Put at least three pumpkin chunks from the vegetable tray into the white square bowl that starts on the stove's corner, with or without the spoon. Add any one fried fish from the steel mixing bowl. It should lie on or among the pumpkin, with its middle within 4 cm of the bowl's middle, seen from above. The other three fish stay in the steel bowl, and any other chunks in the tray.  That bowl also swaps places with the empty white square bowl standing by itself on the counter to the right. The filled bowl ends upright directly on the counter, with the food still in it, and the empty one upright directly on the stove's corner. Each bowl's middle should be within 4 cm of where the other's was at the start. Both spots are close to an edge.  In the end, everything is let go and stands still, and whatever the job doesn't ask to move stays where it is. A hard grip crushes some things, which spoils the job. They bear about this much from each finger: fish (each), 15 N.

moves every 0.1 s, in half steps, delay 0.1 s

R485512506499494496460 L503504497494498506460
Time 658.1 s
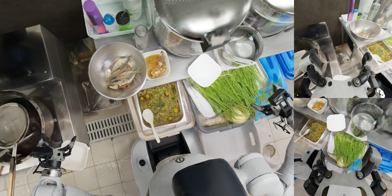C587 R626754266448560561576498566121e645754160 L408749225508528596600500492121e461770132

R469522511499486489460 L509510492489496515460
R441536519497476482460e536468518 L517516487481494527460e511490459
R424548526497470478460e551456529 L521522482474494534461e513484447
R407568526493460470460 L530528478465494541473
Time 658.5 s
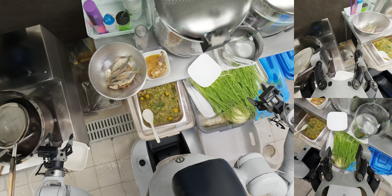C587 R619759269448565556568492573071e650751165 L408752223499539592599513496071e463769129

R396572529494456468473 L531530476462492546487
R391570532495454469488 L497536489464492547500e508492475
R392572534495456469500e556426636 L463548498464492547500e487488483
R408572535496454467500e549396651 L458558507462492546500
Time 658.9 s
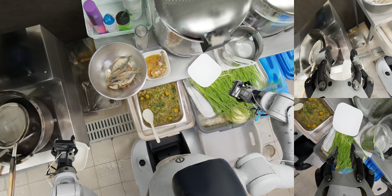C587 R599773276450578538541482589037e660742183 L407760219475558578589545496051e466768124

R424576532495452465500 L469560517462494546500
R463552524505450472500 L494562506470500532500e494482467
R500528513514444477500 L513570487476506522500e491460425
R510516509516444484500 L515574427477516505500
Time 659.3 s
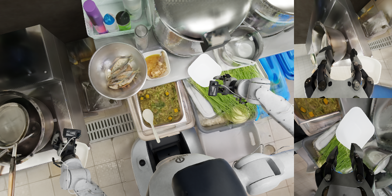C587 R586784282456587523502475597037e666721209 L400771219453564561573567486051e466765120

R511514510518446485500 L527568393485524487500
R514514509515446486500 L521548364488518486500e542392371
R516514508515444486500 L531540361486518485500e542370377
R518514510515452486500 L551534365482522484500
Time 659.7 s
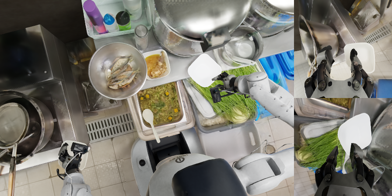C587 R587786284456588517460465585037e665713214 L406782200468571563573561469051e472750099

R517514506511458487500 L565530372483524482500
R514512502508468490500 L562536388485528480500e514350437
R511508504506476494500 L554546400485534480500e475348454
R506506502503488497500 L518562426487542489500
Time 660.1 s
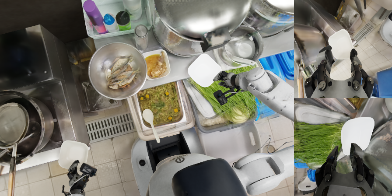C587 R589788285459590512436462567037e663706219 L419788178490578562572549450051e477725084

R504504501 L488564454493546496500
Re493474508 L479554474494540498500
Re492466510 L481544481496530499500
R506500502 L492524493498514499500e474514508
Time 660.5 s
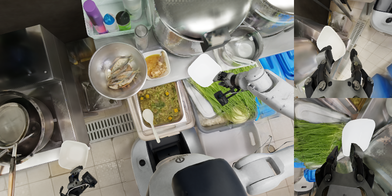C587 R589789285459591511434462564037e662703220 L418799170510581558554545429051e463712083

L498512493e501518503
L501500504
hold
hold
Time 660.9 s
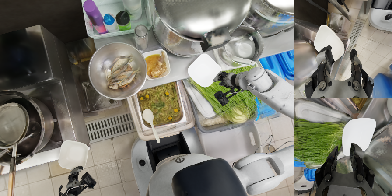C587 R589789285460591511433462564037e662701221 L417801169512581557552544426051e460713084

hold
hold
hold
hold
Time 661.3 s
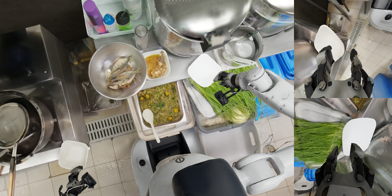C587 R589789286460591511433462564037e661701221 L417801169512581557552544426051e460713084

hold
R497516503 L498518506
R494534504 L496534513500502500500
R494544504 L492542516
R492544504 L491540516
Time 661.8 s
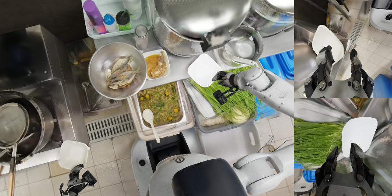C587 R588793287459590512434461564037e659699224 L416805171513581557551544426051e458716086

R492542506 L489538513e485534514
R492542506 L489538515e484534516
R497526503 L492522510
R501510498 L497508503
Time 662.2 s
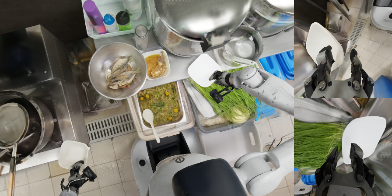C587 R587800288460591512434462564037e655697231 L415812174513581557551543426051e455721088

hold
hold
hold
R498500499500502500464 L498500499500500500460
R498500499500502500464 L497500501500500500460
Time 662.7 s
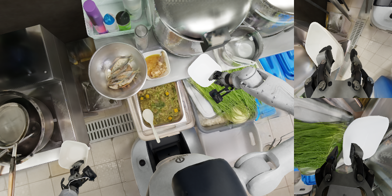C587 R587801289460591512434462565031e654697231 L415813174513581557551544426045e454721088

R499500497500500500477 L499500502500500500462
L500500500500500500481
L500500500500500500484
L500500500500500500484
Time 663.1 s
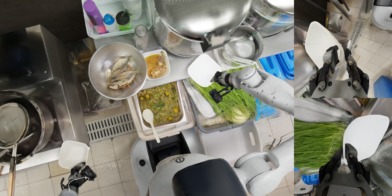C587 R587801289460591512434462565004e655697230 L414813174513581557551544426017e454721088

L500500500500500500484
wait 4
R505476491 L504476501
R508452482 L508452502
R528440471497482497497 L532430519500506500490
R549438461494464494497 L556424533500510500490
R578454454494468494497 L589448556500518500490
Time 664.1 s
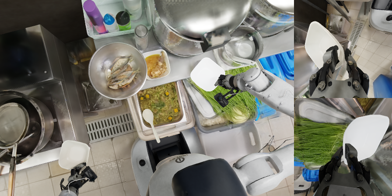C587 R592793282462593505426467559004e660697223 L419804176515582556550542424017e456719087

R597468450496474494497e497410457 L610478568498522499490
R611492444500498500497e488380446 L624490577499526497490e461502515
R591500467503514497497 L578492551501516496490e462486513
R588514457506526502497 L578494545499516497490
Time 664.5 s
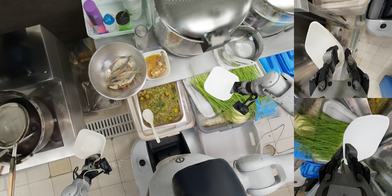C587 R607788273463593498419469549004e661685214 L437799187521582552541541418017e455719087

R594514451508530507497 L591508562496520499490
R617522439505534504497 L617506593501528496490e399530570
R588514455505526504497 L610508595499528497490e377520599
R569512464503520503497 L612508587497528497490
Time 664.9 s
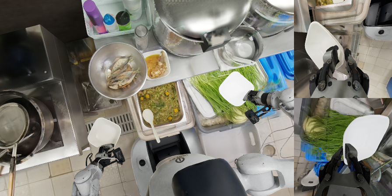C587 R627792262460591511433463564004e659674204 L457801202530583547529539412017e440723098

R537504485502510501497 L616498582501526498490
R518502495 L618490577500524500490e426542642
R505498504 L625478568500526500490e471580627
R503498503 L633470563500526500490e513618620
